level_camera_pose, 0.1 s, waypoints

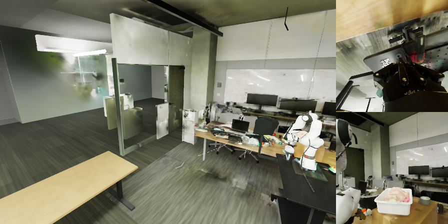R 1862 1269 2131, -19 97 -14, 62 1 -78, 1. Camera 1383, 0 26 96, 100 0 0
R965817783481597486562501422001

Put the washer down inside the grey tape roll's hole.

R965820783481597485561500421000
